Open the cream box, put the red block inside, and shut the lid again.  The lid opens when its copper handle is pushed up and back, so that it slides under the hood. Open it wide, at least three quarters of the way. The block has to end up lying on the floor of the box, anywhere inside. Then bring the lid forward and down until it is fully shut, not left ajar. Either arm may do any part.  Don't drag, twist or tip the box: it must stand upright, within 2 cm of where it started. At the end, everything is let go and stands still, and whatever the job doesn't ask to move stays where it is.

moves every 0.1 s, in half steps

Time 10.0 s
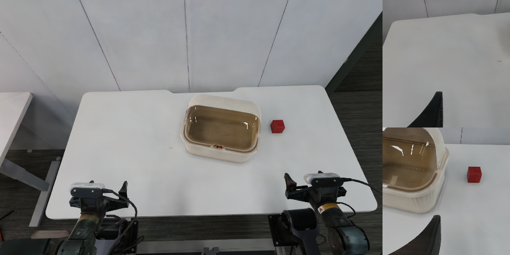C558 R586671312497550586600497505100 L430671305499550587600504499099

L517504515490510494460
L537508530481522485460
L556508543471528481469
L566504549469528479488
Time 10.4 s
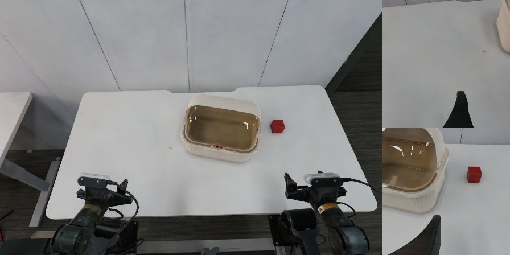C558 R586671312497550586600497505100 L436674309513560579599497486056

L570502551471522485500
L574504553472518489500
L564502549478514493500
L572502545480512493500
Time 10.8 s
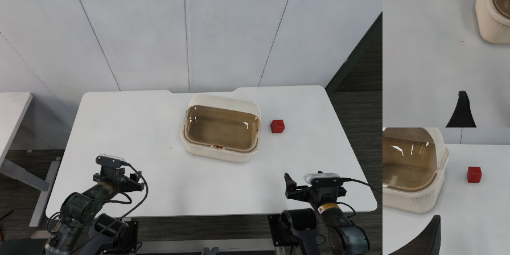C558 R586671312497550586600497505100 L447676316525572565596489476055

L574504543482508497500
L576506548484506499500
L552502536490504500500
L556502535494504502500
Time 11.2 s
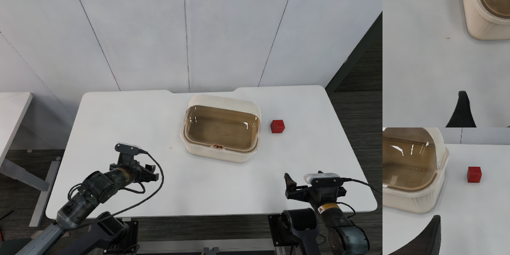C558 R586671312497550586600497505100 L457678322527578556595487473055

L566504535492504502500
L578508540492502504500
L559504533
L561506531498500502500
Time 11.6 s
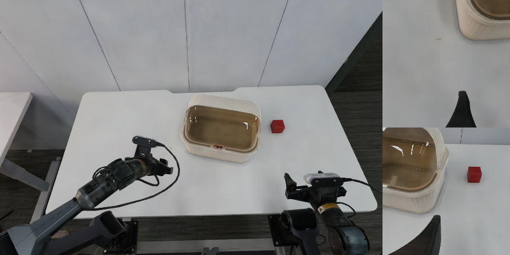C558 R586671312497550586600497505100 L467681327525582551595489472055

L567510533496500504500
L580510538496500504500
L561506529
L563508527500500504500
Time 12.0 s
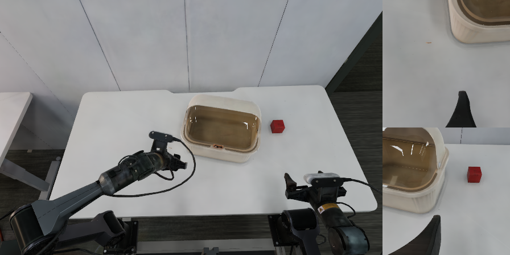C558 R586671312497550586600497505100 L478684332522585548596491472055

L569508529502498504500
L581512534502498506500
L561510527
L561510525504498502500
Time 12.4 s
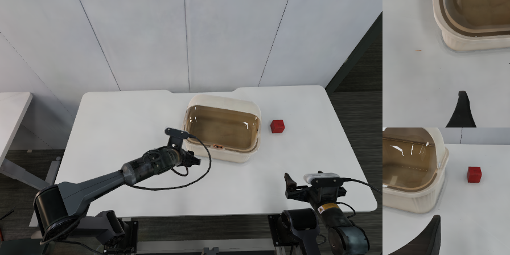C558 R586671312497550586600497505100 L488686336519585548596495472055

L567512527506496502500
L581514532508496504500
L563510525506496502500
L561510525508496502500
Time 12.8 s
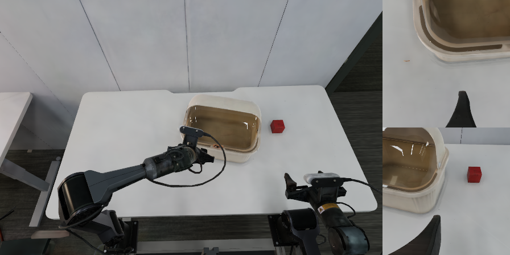C558 R586671312497550586600497505100 L500689340516584551596497473055

L565514527508494502500
L573516529510494502500
L555512523508494502500
L547510518508494502500
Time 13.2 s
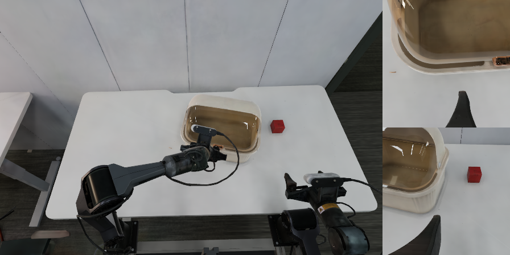C558 R586671312497550586600497505100 L510692344515582555597499475055

L541508516508496502500
L539508516508496502500
L531506513508496502500
L526504511506496502500
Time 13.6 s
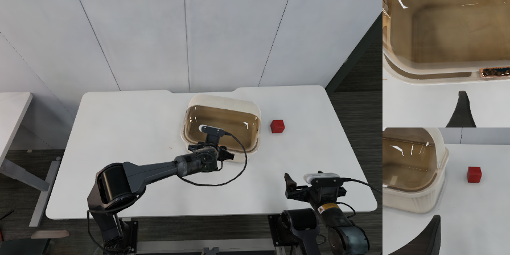C558 R586671312497550586600497505100 L517694346514581558597500476055

L522502509506496500500
L518500509
L518500509
L518500507504496502500
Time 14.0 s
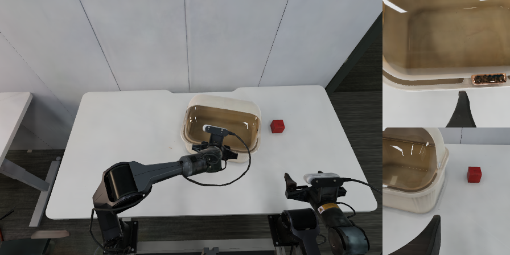C558 R586671312497550586600497505100 L520695347514580559597500477055

L516500507504496502500
L512500505
L506498504
L502496502
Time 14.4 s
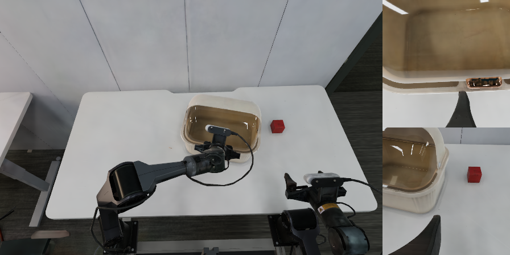C558 R586671312497550586600497505100 L522696348513579560597501478055

hold
hold
hold
hold
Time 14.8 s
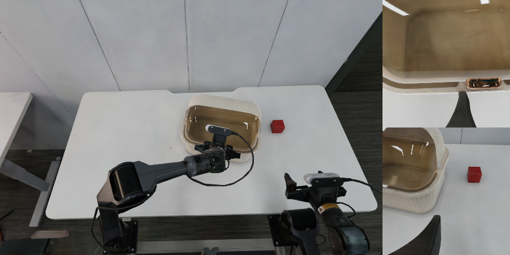C558 R586671312497550586600497505100 L522695348512579560598501478055

hold
hold
hold
hold
L502516506
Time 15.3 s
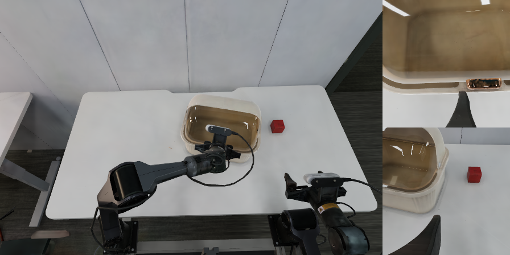C558 R586671312497550586600497505100 L522695348512579561598502479055

L504532510
L505542516
L503548520500498500500
L503542520
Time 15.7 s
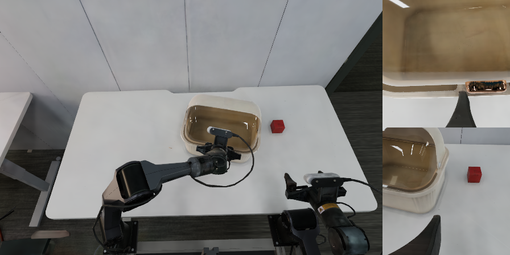C558 R586671312497550586600497505100 L523700349511579561598503479055

L499534520
L497520514
L498510508
L498504506500500498495
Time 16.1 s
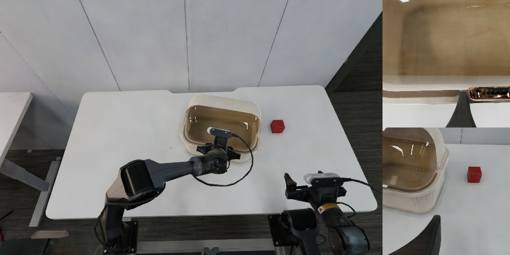C558 R586671312497550586600497505100 L523704351510578561598503479054

L498504504500500498495
L496504504500500498490
L496506504498500500490
L498504502498502498490
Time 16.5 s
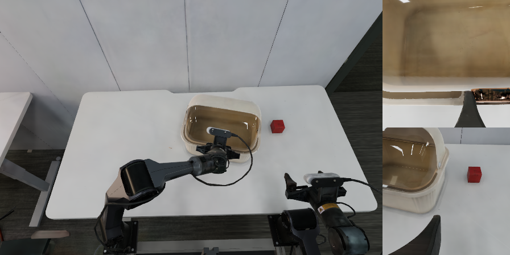C558 R586671312497550586600497505100 L523704352510578561598503480044

L500502500498502498490
L500502500498500498495
L500502500498500498495
L500492500494500500495
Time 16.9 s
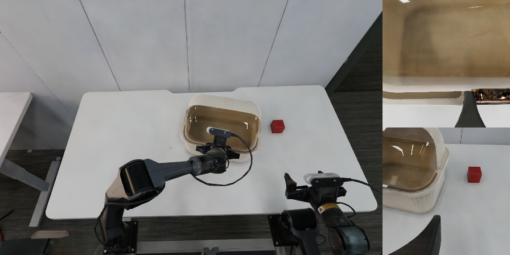C558 R586671312497550586600497505100 L523704352511578561598503479044

L500484498490500502505
L502470500484500503500
L502458500480500505500
L502450502478500505500
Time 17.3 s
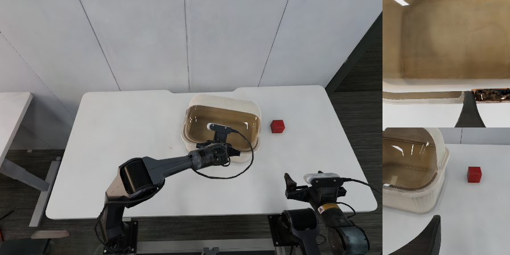C558 R586671312497550586600497505100 L523702352509584553598502479044

L502444504478500505500
L502442508480500505500
L504440510480500505500
L502450508488500501500
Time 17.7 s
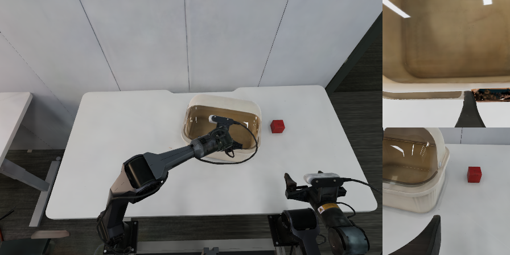C558 R586671312497550586600497505100 L523697353506591540598503479044

L500462506
L500470504
L502472504
L502472504
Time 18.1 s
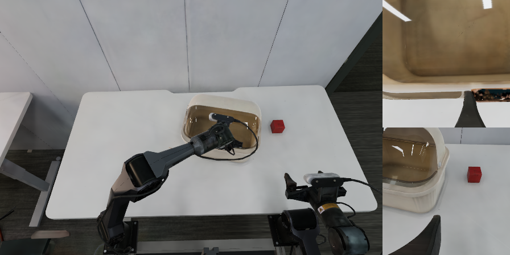C558 R586671312497550586600497505100 L523696353506592538598503479044

L502472504
L502476504
L502480502
L502484502
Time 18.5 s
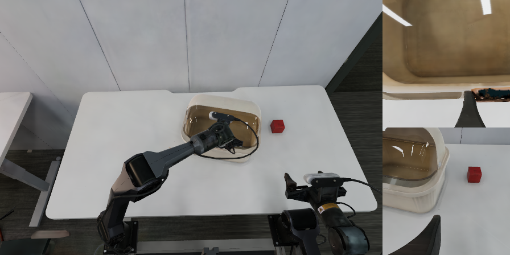C558 R586671312497550586600497505100 L523694353506592539598503479044

L502488502
L500490502
L500492500
L500496500
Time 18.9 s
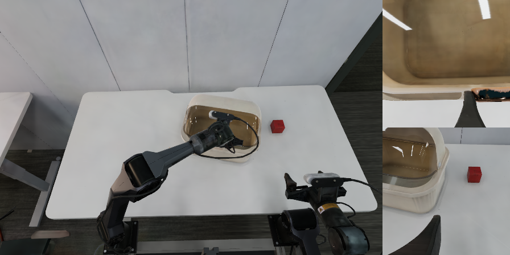C558 R586671312497550586600497505100 L523693354506592539598502479044

hold
hold
hold
hold
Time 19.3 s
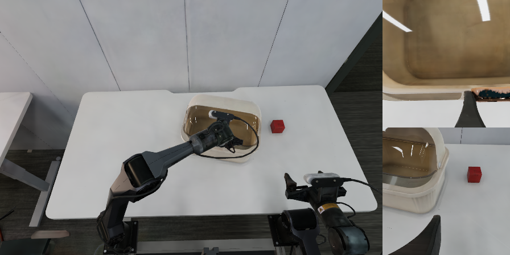C558 R586671312497550586600497505100 L523693354507592540598502479044

L500502500500500500514
L500502500500500500507
L500506500
L498518496498502506500
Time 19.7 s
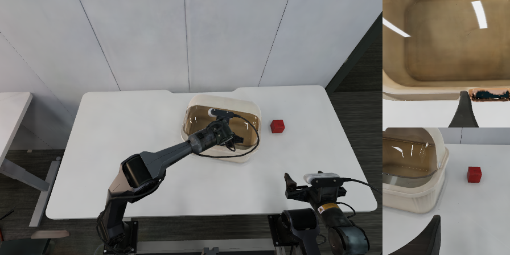C558 R586671312497550586600497505100 L523690354509591541598500480052

L498522496498502506500
L498520496498502506500
L498518496498502506500
L497520482502506496500
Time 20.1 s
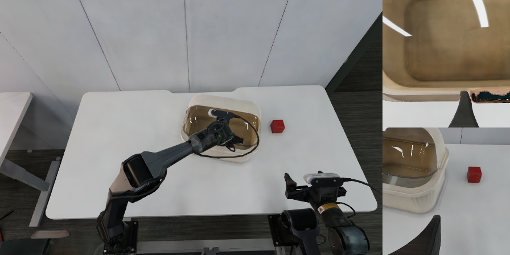C558 R586671312497550586600497505100 L523692354507591541598501479052

L493518468509508484500
L498514464517514473493
L506504466524516463493
L511506478532516463475
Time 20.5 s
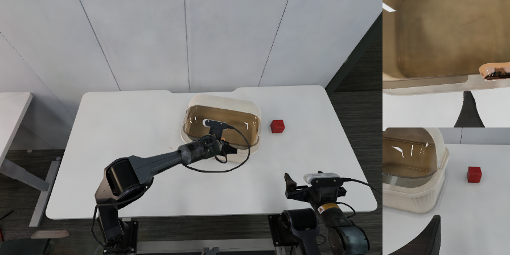C558 R586671312497550586600497505100 L520697349520586547596492473040

L513514487534516466478
L514510501535512474480
L516504509533508480490
L517496523531504483495
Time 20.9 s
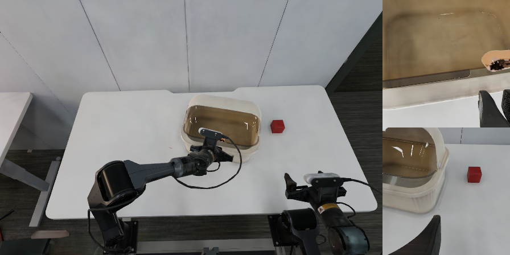C558 R586671312497550586600497505100 L521700350533572561593487465015

L518496533529502487500
L514494533518502493500
L511490531508500496500
L505476522
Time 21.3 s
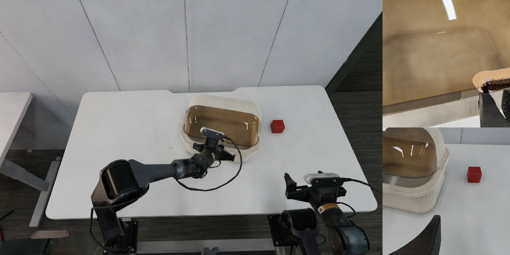C558 R586671312497550586600497505100 L525700353538564566591486460015

L501462522
L501454520
L501444524
L504432534
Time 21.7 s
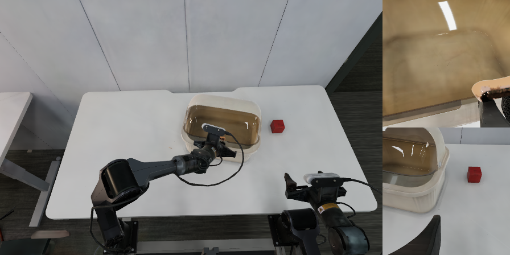C558 R586671312497550586600497505100 L526697355538566565591486461015

L504424542504498496500
L502426550506496496500
L501430554504496496500
L501440556504496496500
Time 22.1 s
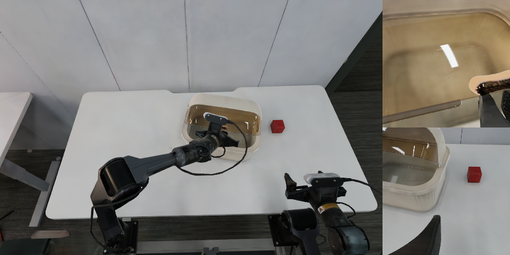C558 R586671312497550586600497505100 L527687362538564566591486461015

L501452556
L500470540
L500478536
L500482536
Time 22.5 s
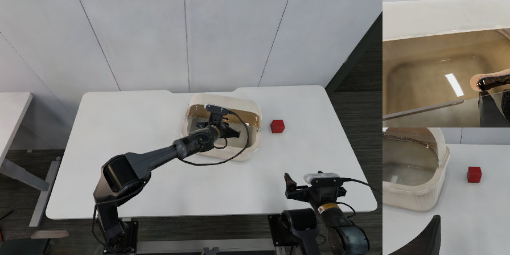C558 R586671312497550586600497505100 L528683368538564567591486461015

L500482536
L501482530
L499484526
L499486524
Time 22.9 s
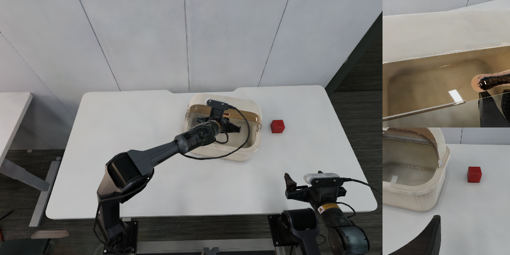C558 R586671312497550586600497505100 L529682372538564567591486461015

L499486524
L501486524
L501486522
L499488516
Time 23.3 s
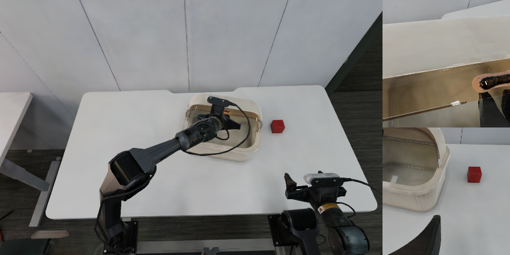C558 R586671312497550586600497505100 L529682375538564567591486461015

L498490510
L498490508
L498490508
L498490506
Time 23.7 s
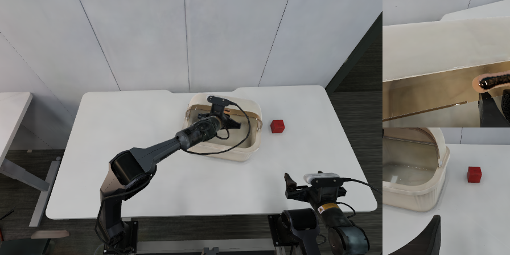C558 R586671312497550586600497505100 L529682376538564567591486461015

L498490506
L498490506
L498492504
L500494502
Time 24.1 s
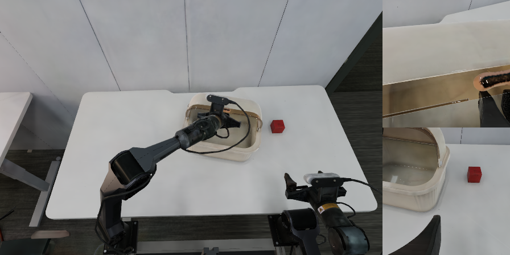C558 R586671312497550586600497505100 L529681376537564567592486462015

hold
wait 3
R503512528488504497500 L479488487498498502500
R507524554478508495500 L455478476496494502500
R509530572474508495493 L433466477496490504500
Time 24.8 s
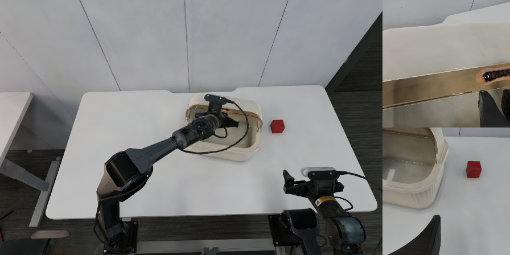C558 R587674316500557582600496503098 L526678375536564567592486464015

R510532577474508497493 L421464482498488502500
R511528573478508497500 L422470488498488504500
R515528571480508499492 L422476496498488504500
R519530573480508497492 L420476502500486504500
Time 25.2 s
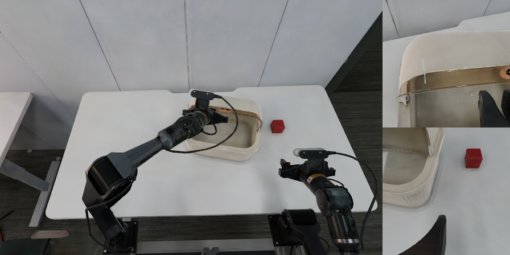C558 R588680328503569572600496499088 L513670375531564570594486470015

R517528571482506499500 L422478504500488502500
R515526573484502499491 L422478508500486502500
R516526577486502499491 L419478510502486504500
R519526575486502499495 L423482510502488504500
